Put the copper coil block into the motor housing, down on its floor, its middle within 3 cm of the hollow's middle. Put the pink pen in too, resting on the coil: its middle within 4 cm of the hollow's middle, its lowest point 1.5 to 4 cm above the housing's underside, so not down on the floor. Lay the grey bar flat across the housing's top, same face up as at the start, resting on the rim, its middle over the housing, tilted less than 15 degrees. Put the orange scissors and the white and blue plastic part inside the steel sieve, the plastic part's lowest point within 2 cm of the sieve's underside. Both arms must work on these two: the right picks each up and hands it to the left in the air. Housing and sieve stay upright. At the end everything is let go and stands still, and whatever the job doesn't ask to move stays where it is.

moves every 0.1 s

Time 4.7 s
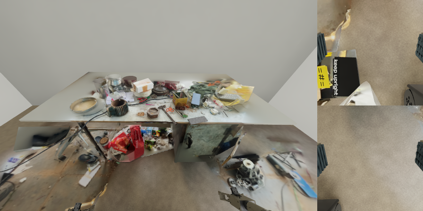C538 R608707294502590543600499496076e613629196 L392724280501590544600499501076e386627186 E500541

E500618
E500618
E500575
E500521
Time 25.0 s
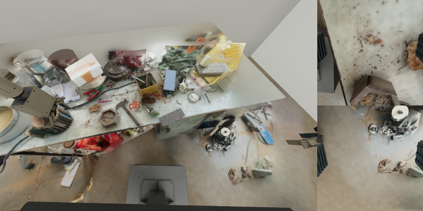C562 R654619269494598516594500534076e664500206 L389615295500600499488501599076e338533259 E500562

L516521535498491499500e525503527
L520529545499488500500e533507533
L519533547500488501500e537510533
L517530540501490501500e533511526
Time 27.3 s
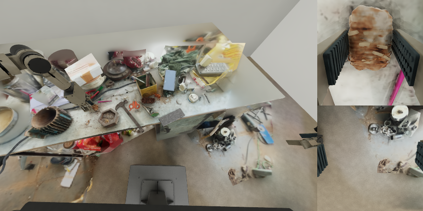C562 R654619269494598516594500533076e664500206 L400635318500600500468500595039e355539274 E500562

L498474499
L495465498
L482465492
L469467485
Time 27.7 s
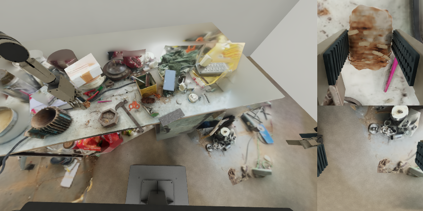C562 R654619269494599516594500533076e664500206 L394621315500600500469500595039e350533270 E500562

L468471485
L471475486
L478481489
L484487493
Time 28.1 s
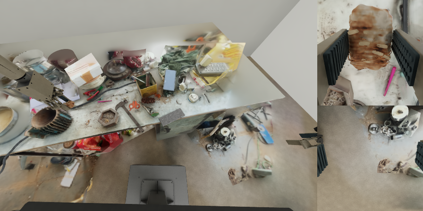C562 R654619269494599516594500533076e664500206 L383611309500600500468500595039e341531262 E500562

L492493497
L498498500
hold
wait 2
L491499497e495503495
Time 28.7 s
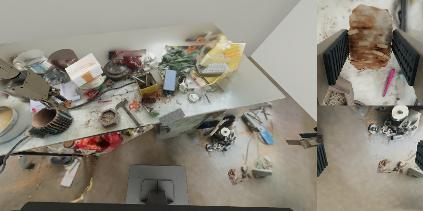C562 R655619269494599516594500533076e664500206 L381610309500600500469500595039e338531259 E500562

L469497489e481510481
L446496479e469518464
L436497470e466523454
L441499467e472523454
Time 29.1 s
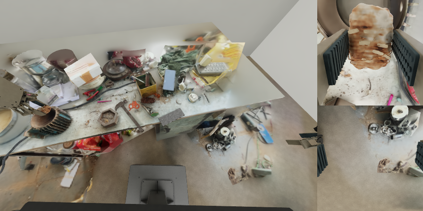C562 R654619269494599516594500533076e664500206 L358609299500600500469500595039e328538246 E500562

L461501476500498500490e483515468
L485501490e494506488
L498500499
hold
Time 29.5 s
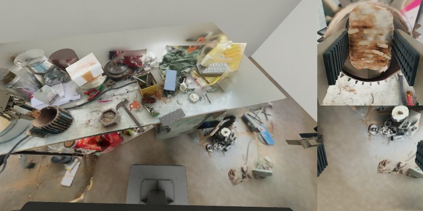C562 R654619269494599516594500533076e664500206 L351609295500600500468500595039e324541239 E500562

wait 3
L505504501
L510507502
L512508502
L512508502
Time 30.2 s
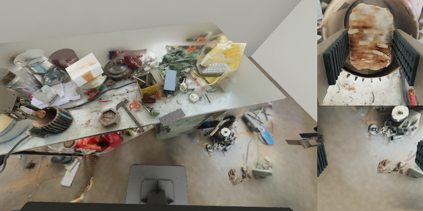C562 R654619269494599516594500533076e664500206 L355611296500600500467500595039e325541241 E500562

L508505501
L503508500
L501513501
L500514500
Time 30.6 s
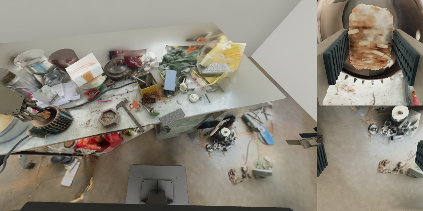C562 R654619269494599516594500533076e664500206 L357616296500600500468500595039e325542241 E500562

L500514499
L500514500
L500514500
L500514499
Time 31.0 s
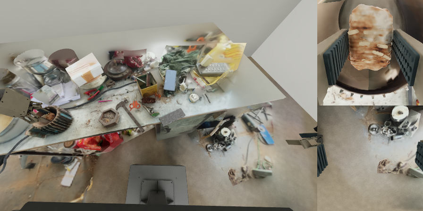C562 R654619269494599516594500533076e664500206 L356622296500600500468500595039e325544241 E500562

L500514499
L500509500
L500510500
L500513500
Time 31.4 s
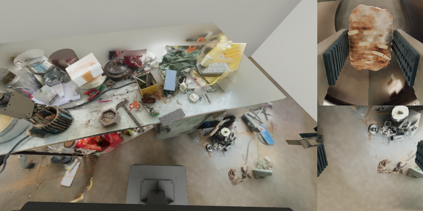C562 R654619269494599516594500533076e664500206 L356626296500600500468500595039e325546241 E500562

L500514499
L500512500
L500506500499500500514
L500501500499500500511
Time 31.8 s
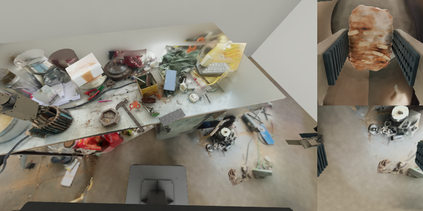C562 R654619269494599516594500533076e664500206 L356630296500600500467500595044e325547241 E500562

L501500500500500500509
hold
hold
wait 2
L500495500
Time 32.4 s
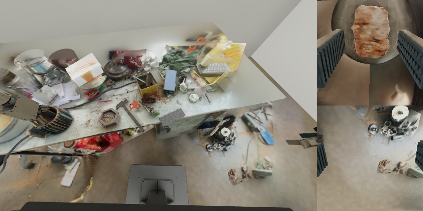C562 R654619269494599516594500533076e664500206 L356630296500600500468500595049e325546241 E500562

L500489500
L501479501500500500475
L501472501500500500475
L506469506501500500483
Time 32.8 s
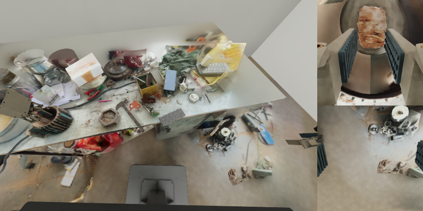C562 R654619269494599516594500533076e664500206 L357620296500600499467501595025e325543242 E500562

L512467511
L517472514
L519479516
L515486513
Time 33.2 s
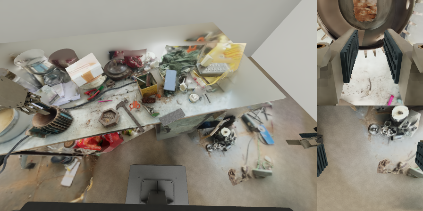C562 R654619269494599516594500533076e664500206 L364609302500600500467500595024e329538249 E500562

L511490509
L506495504
L502499501
hold
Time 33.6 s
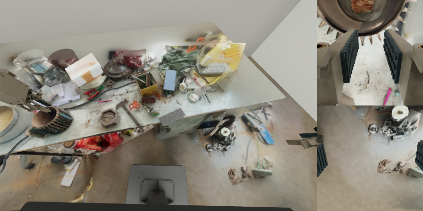C562 R654619269494599516594500533076e664500206 L366607303500600500467500595024e332536252 E500562

hold
L504501503499501499500e503499505
L514505513498503499500e512496516
L526510524498505499500e524494530
L538515532498507500500e535495539
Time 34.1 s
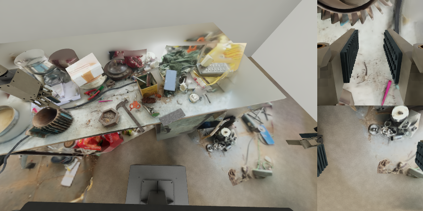C562 R654619269494598516594500533076e664500206 L375610311501600498473502596024e339535260 E500562

L546519538498508500500e545496544
L550521540499509500500e552499542
L551522538501509501500e553502537
L548520533502508501500e550505529
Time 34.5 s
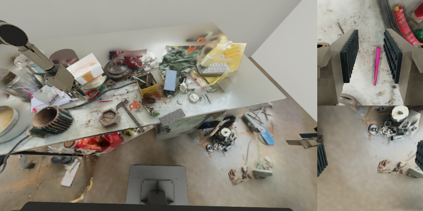C562 R655619269494598516594500533076e664500206 L396619327501600498485502599024e359534275 E500562

L538516525502506501500e540506520
L524510514502503501500e525504511
L509504505e509501504
hold
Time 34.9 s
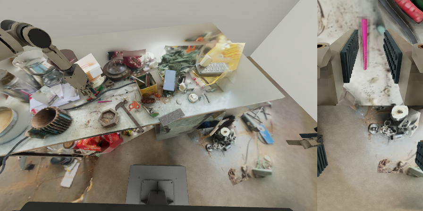C562 R654619269494598516594500533076e664500206 L405622332500600500489500599024e369536280 E500562

hold
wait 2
L508515499e506508503
L525542497e516521507
L528547494e518524507
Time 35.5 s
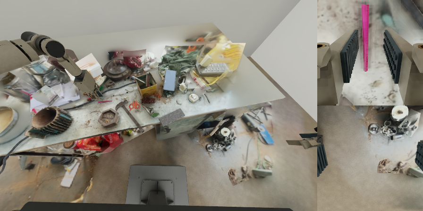C562 R655619269494598516594500533076e664500206 L411633332500600501489499599024e372540281 E500562

L514524494e509513503
L503505498
L500500500
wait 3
L500502500
L500503500
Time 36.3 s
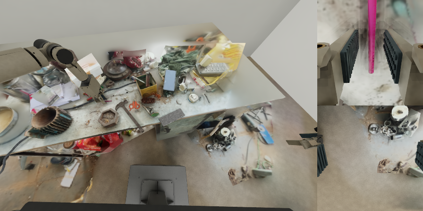C562 R655619269494598516594500533076e664500206 L413637331500600500489500599024e374543282 E500562

L500503500
L500502500
L499502500
L499503500
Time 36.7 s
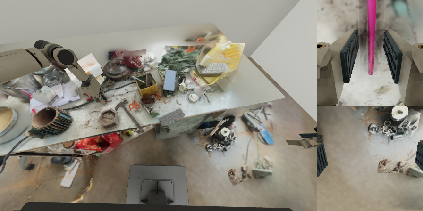C562 R655619269494598516594500533076e664500206 L413638331500600500489500599024e374544282 E500562

L500503500
L500503499
L500503499
L500500500
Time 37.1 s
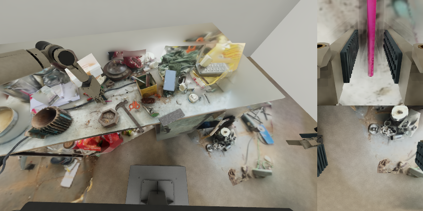C562 R655619269494598516594500533076e664500206 L413638331500600500489500599024e375544282 E500562

hold
hold
hold
L500501500500500500481
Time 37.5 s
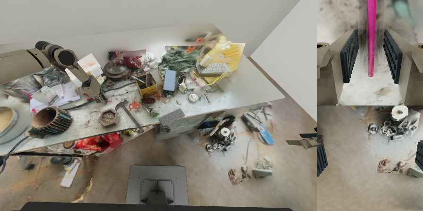C562 R654619269494598516594500533076e664500206 L413638331500600500489500599021e375544282 E500562

L500502500500501500481
L500496500500501500488
L500500500 B500500500
L500500500
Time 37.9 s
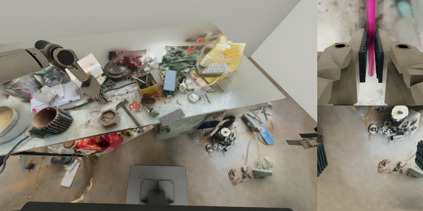C562 R655619269494598516594500533076e664500206 L414637330500600500490500599006e374543282 E500562

hold
hold
hold
hold
L500495500
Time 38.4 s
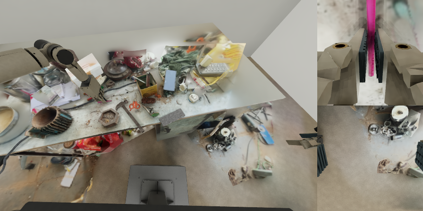C562 R655619269494598516594500533076e664500206 L413637331500600500490500599006e374543282 E500562

L500490500499499500500
L498479499
L496470498
L483466489
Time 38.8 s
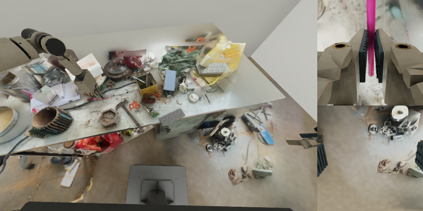C562 R655619269494598516594500533076e664500206 L411626329500600499489501599006e371537280 E500562

L470466481
L465467479
L464468478
L467471480
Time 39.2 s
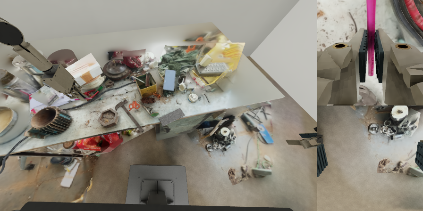C562 R654619269494599516594500533076e664500206 L396612320500600499489501599006e356530272 E500562

L470474482
L478480487
L485486491
L492493495
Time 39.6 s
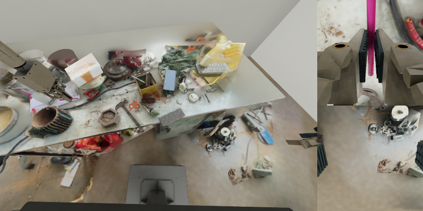C562 R654619269494599516594500533076e664500206 L388605315500600499489501599006e347527266 E500562

L498498499
hold
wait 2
L494502496500499499500e493505496
L478506486499496498500e479515485
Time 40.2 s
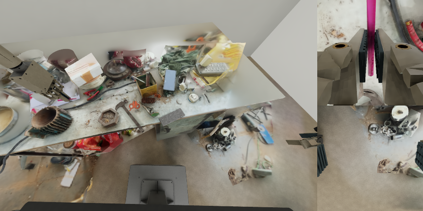C562 R655619269494599516594500533076e664500206 L385605313501600499488501599006e344529263 E500562

L460510475499493498500e465526472
L447512467500490499500e460533460
L442512463500487500500e462533454
L448510466501487501500e471526457
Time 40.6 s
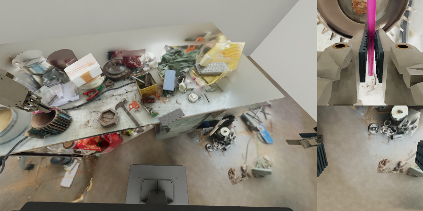C562 R654619269494599516594500533076e664500206 L362609300501600500472501596006e329541248 E500562

L467506478501492502500e483516471
L487502491500497501500e495506490
L498501498
hold
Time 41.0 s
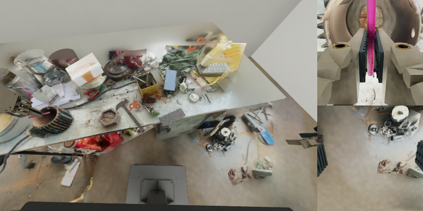C562 R654619269494599516594500533076e664500206 L356610296500600500468500595006e325544242 E500562

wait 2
L500506500
L500512500500499500500
L500514500
L500514500499499500500
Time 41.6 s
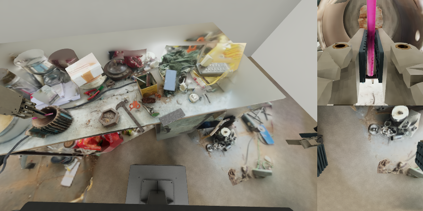C562 R654619269494599516594500533076e664500206 L356615296500600500467500594006e325546242 E500562

L500514500
L500515500500499500500
L500515499
L500514499500499500500
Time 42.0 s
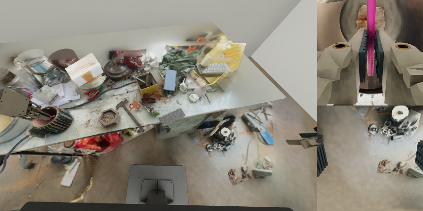C562 R654619269494599516594500533076e664500206 L356621296500600500465500594006e325548241 E500562

L500509500
L500509500
L500513500500499500500
L500514499
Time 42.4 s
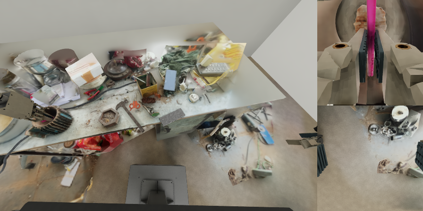C562 R654619269494599516594500533076e664500206 L356626296500600500464500593006e325549241 E500562

L500514499499498500500
L500515500
L500511500
L500504499500500500508
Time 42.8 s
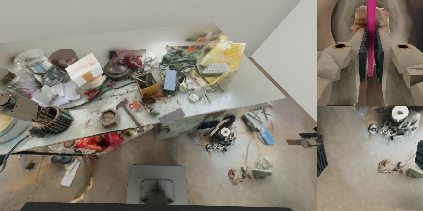C562 R654619269494599516594500533076e664500206 L356630296500600500463500593007e325550241 E500562

L500501500500500500508
L500500500500500500506
hold
hold
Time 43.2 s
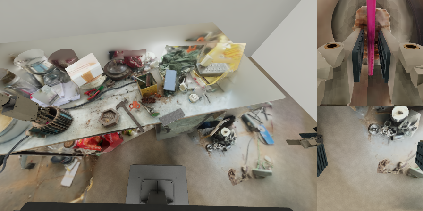C562 R654619269494599516594500533076e664500206 L356631296500600500463500593013e325550241 E500562

hold
L500494501
L500487501
L501475501500500500540
L501467501500500500540
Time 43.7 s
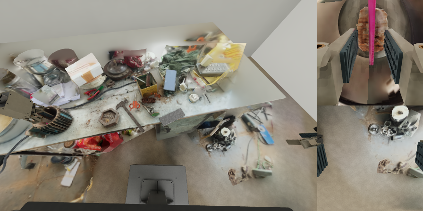C562 R654619269494599516594500533076e664500206 L356623296500600499463501593034e325548241 E500562

L501464501501500500540
L501463501501500500532
L500471502500500500519
L500480502500500500508
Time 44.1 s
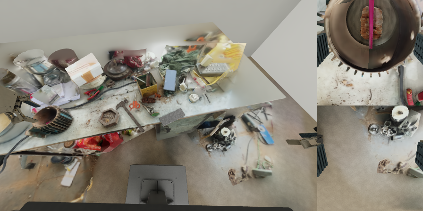C562 R654619269494599516594500533076e664500206 L356609296500600499462501593074e325544242 E500562

L501490501
L501498501
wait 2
B502504504
B505509509
B507513514
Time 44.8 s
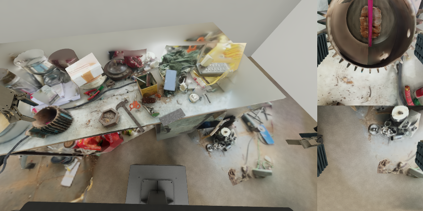C562 R654619269494599516594500534076e663500207 L356608296500600500462500593075e325543242 E500562

B509516515
B510518518
B510518519
B510518519
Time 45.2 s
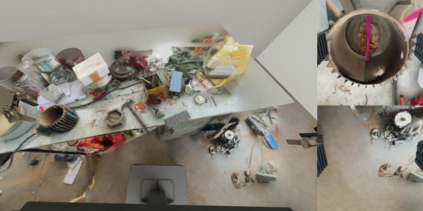C562 R654621271494599516594500534076e664502208 L356610298500600500462500593075e326546244 E500562

B510518519
B509518519
B509518519
B509518519
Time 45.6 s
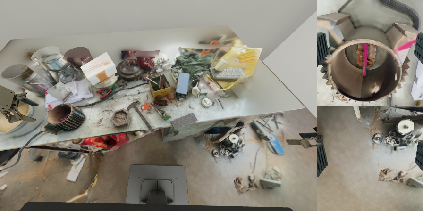C562 R655623275493599516594500535076e666504212 L356612295500600500461500592075e327547241 E500562

B510518519
B510518519
B510519519
B510519519
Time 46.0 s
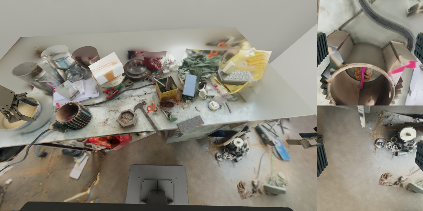C562 R656623273494599516594500534076e665504210 L357612299500600500462500593075e327548246 E500562

B510519519
B510518519
B510518519
B510518519
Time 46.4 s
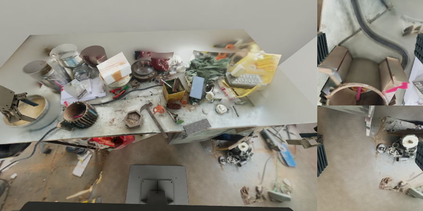C562 R656624272494599516594500534076e666505209 L358613297500600500462500592075e327548243 E500562

B510518519
B510518519
B510518519
B510518519
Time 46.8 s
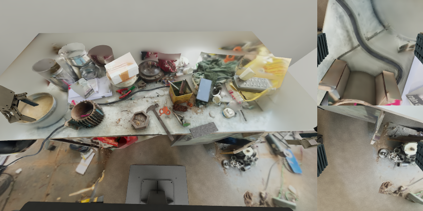C562 R653619270494599516594500534076e663500207 L354608294500600500461500592075e324543241 E500562

B510518518
B510518518
B510518519
B510518519
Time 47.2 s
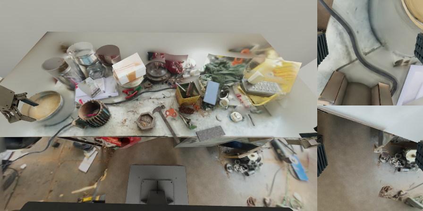C562 R657624273494599516594500534076e667505210 L359613298500600500462500592075e328549245 E500562

B510518519
B510518519
B510518519
B510518519
